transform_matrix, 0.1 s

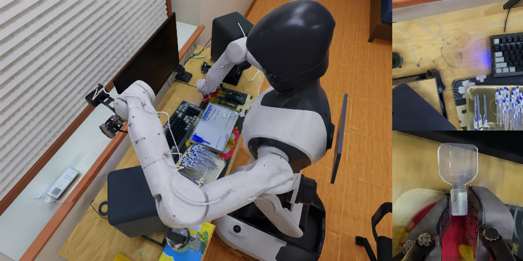R 419 -493 16, -3 -77 -64, -94 -20 27, 13. L 559 243 439, 57 -8 -82, -14 -99 0, 120. Camera 78 581 1132, 24 -50 -83, -91 -42 -1
right matrix: 0.336 -0.942 -0.027 0.419 -0.610 -0.195 -0.768 -0.493 0.718 0.274 -0.640 0.016; gripper: 0.013
left matrix: 0.807 -0.142 0.573 0.559 -0.118 -0.990 -0.080 0.243 0.579 -0.003 -0.815 0.439; gripper: 0.120

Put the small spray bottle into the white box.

right matrix: 0.336 -0.941 -0.027 0.418 -0.610 -0.196 -0.768 -0.493 0.718 0.274 -0.640 0.020; gripper: 0.007
